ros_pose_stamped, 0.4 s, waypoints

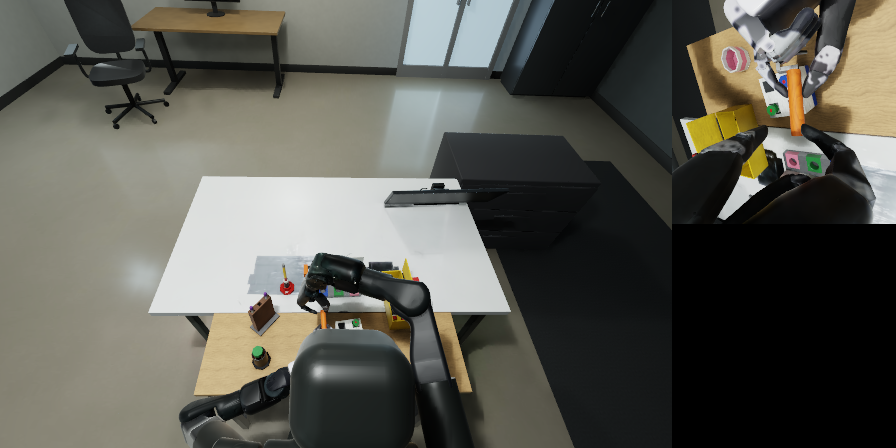R 400 75 226, -8 -50 -86, 11 85 -51, 30, tips 5 96 177, 6 145 193, -8 97 125, -27 96 127, -46 98 126. L 378 62 172, 95 -12 -28, -1 -94 35, 15, tips 36 102 156, 39 142 165, 38 104 106, 57 107 99, 74 111 95. Camera -47 37 1144, 66 0 -75, 3 -100 3
right_pose: {position: {x: 0.4001, y: 0.0749, z: 0.2256}, orientation: {x: -0.063, y: -0.963, z: 0.262, w: 0.023}}
right_gripper: {position: 0.0299}
right_thumb: {thumb_x: 0.0049, thumb_y: 0.0964, thumb_z: 0.1767}
right_index: {index_x: 0.0058, index_y: 0.1452, index_z: 0.1927}
right_middle: {middle_x: -0.0075, middle_y: 0.0967, middle_z: 0.1254}
right_ring: {ring_x: -0.0270, ring_y: 0.0962, ring_z: 0.1268}
right_little: {little_x: -0.0462, little_y: 0.0984, little_z: 0.1256}
left_pose: {position: {x: 0.3779, y: 0.0616, z: 0.1719}, orientation: {x: 0.792, y: 0.101, z: 0.584, w: 0.148}}
left_gripper: {position: 0.0147}
left_thumb: {thumb_x: 0.0364, thumb_y: 0.1020, thumb_z: 0.1556}
left_index: {index_x: 0.0391, index_y: 0.1424, index_z: 0.1648}
left_middle: {middle_x: 0.0385, middle_y: 0.1040, middle_z: 0.1055}
left_ring: {ring_x: 0.0574, ring_y: 0.1066, ring_z: 0.0993}
left_little: {little_x: 0.0736, little_y: 0.1108, little_z: 0.0947}

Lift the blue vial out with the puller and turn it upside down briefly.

right_pose: {position: {x: 0.3995, y: 0.0761, z: 0.2250}, orientation: {x: -0.065, y: -0.965, z: 0.254, w: 0.027}}
right_gripper: {position: 0.0350}
right_thumb: {thumb_x: 0.0050, thumb_y: 0.0974, thumb_z: 0.1764}
right_index: {index_x: 0.0059, index_y: 0.1439, index_z: 0.1925}
left_pose: {position: {x: 0.3771, y: 0.0576, z: 0.1857}, orientation: {x: 0.778, y: 0.085, z: 0.600, w: 0.167}}
left_gripper: {position: 0.0000}
left_thumb: {thumb_x: 0.0364, thumb_y: 0.1018, thumb_z: 0.1557}
